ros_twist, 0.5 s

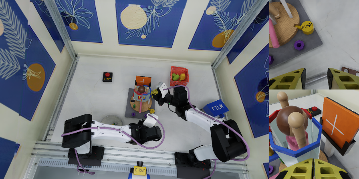R 346 -55 162, 51 78 -35, 84 -55 1, 0. L 171 -43 93, 65 -29 -71, -46 -89 -6, 28. Camera -119 40 946, 52 2 -85, 7 -100 2

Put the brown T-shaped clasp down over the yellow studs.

right_twist: {linear: {x: 0.000, y: 0.000, z: 0.000}, angular: {x: 0.00, y: 0.00, z: 0.00}}
right_gripper: {position: 0.000}
left_twist: {linear: {x: -0.064, y: -0.019, z: -0.056}, angular: {x: 0.00, y: 0.00, z: -0.24}}
left_gripper: {position: 0.029}
